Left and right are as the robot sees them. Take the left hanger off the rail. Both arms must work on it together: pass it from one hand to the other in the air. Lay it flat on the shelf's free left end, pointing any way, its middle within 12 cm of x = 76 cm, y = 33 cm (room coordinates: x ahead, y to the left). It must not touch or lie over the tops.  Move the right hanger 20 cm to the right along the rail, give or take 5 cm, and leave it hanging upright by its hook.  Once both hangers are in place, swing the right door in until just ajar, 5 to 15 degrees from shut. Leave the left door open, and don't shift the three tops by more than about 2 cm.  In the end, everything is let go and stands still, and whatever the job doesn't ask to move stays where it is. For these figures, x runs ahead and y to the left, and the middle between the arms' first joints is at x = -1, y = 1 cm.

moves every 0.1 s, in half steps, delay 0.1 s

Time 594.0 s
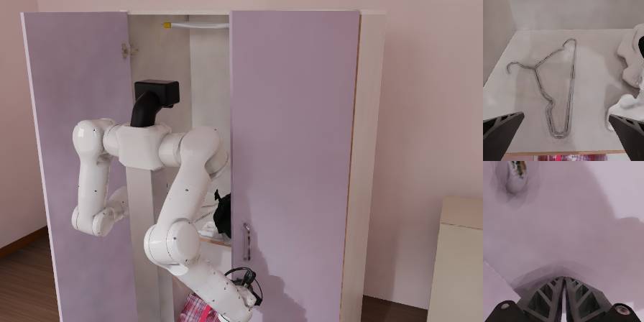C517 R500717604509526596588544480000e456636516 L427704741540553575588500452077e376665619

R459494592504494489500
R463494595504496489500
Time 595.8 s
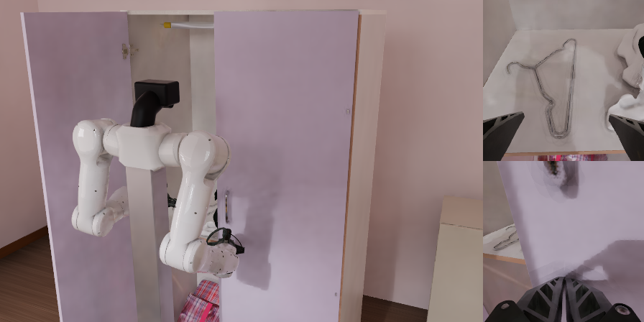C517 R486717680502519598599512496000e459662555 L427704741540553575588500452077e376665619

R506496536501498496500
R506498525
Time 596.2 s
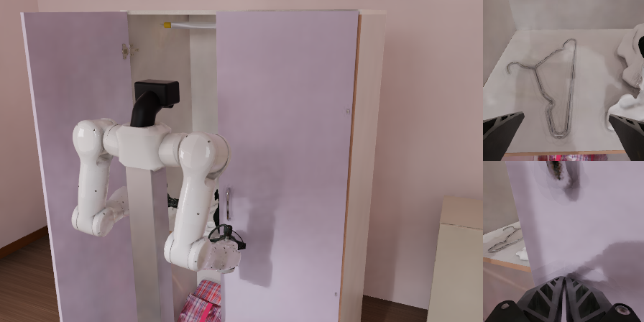C517 R487716686501518598599510497000e461664560 L427704741540553575588500452077e376665619

R501498504
hold
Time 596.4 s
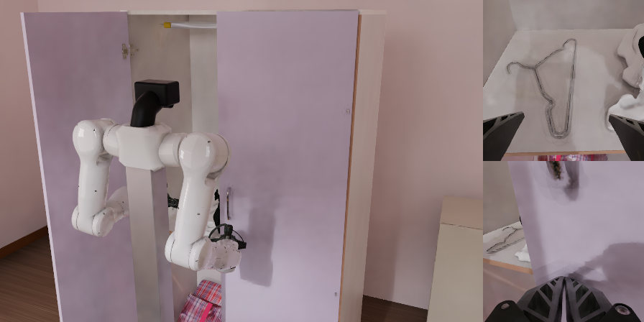C517 R487716687501518598599510497000e461664561 L427704741540553575588500452077e376665619

hold
hold
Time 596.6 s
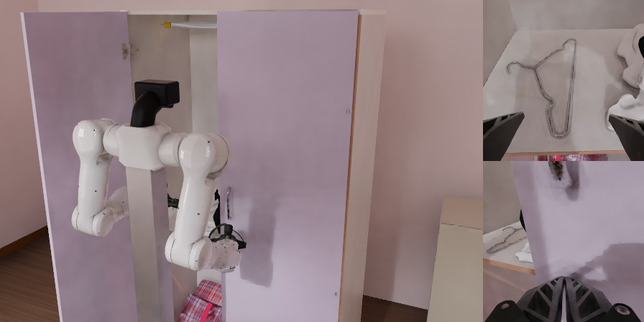C517 R487716687501518598599510497000e461664561 L427704741540553575588500452077e376665619

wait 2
R499496470500500500540
R500490439500500500540
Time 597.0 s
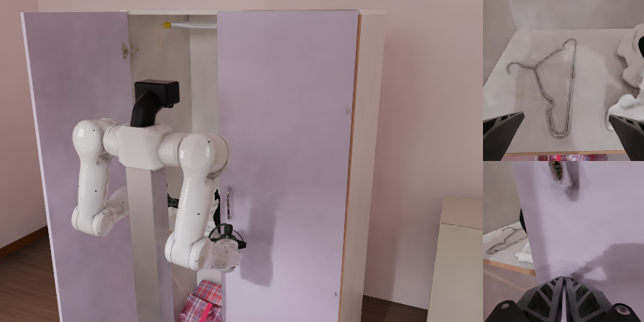C517 R487716686501518598599510497005e461663560 L427704741540553575588500452077e376665619

R499494421500500500540
R499496419500500500540
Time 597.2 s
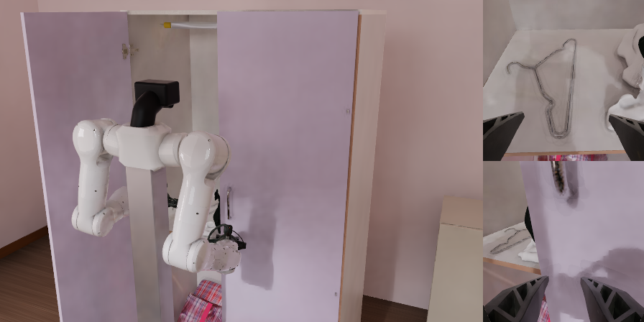C517 R487714679501517599600509497043e460662553 L427704741540553575588500452077e376665619

R498498440498500500534
R499500460498500500519
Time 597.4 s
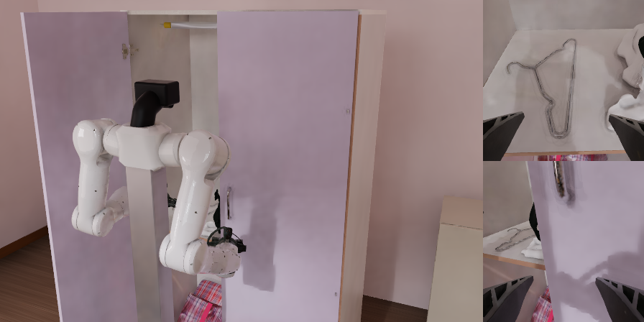C517 R487713674501517599600509497065e459660549 L427704741540553575588500452077e376665619

R499500480498500500506
R500502490
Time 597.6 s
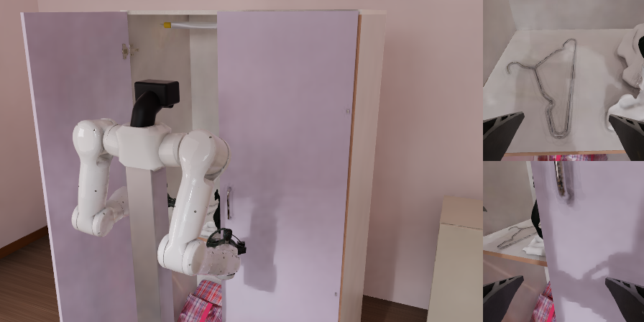C517 R487713671501517598600509497076e458659547 L427704741540553575588500452077e376665619

hold
hold
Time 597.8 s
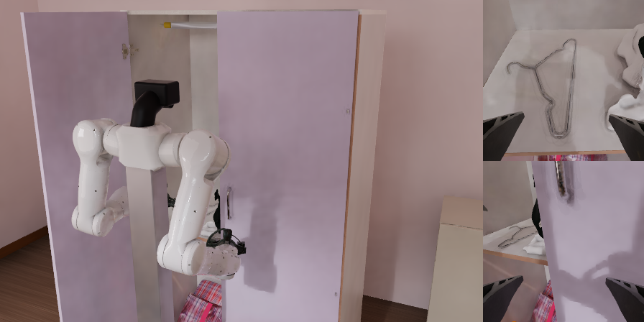C517 R487713670501518598600509497077e458659546 L427704741540553575588500452077e376665619

hold
hold
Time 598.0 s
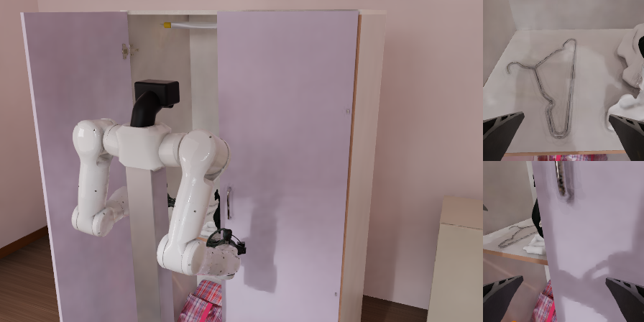C517 R487713670501518598600509497077e458659546 L427704741540553575588500452077e376665619

hold
hold
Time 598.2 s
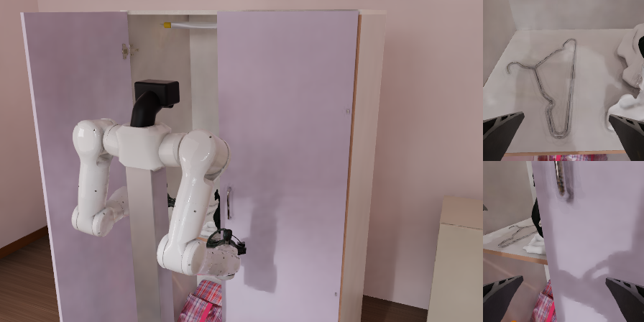C517 R487713670501518598600509497077e458659546 L427704741540553575588500452077e376665619

hold
hold
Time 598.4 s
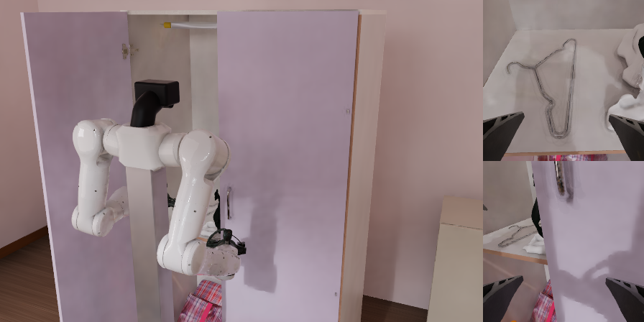C517 R487713670501518598600509497077e458659546 L427704741540553575588500452077e376665619

hold
hold
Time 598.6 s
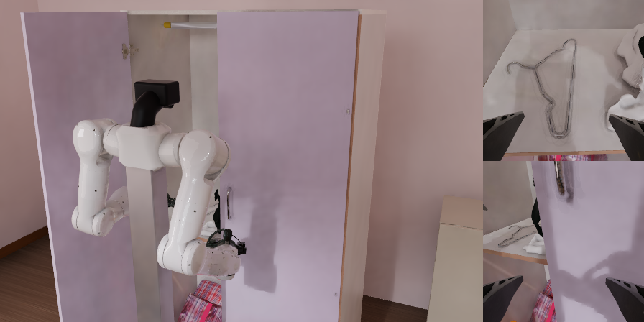C517 R487713670501518598600509497077e458659546 L427704741540553575588500452077e376665619

hold
hold
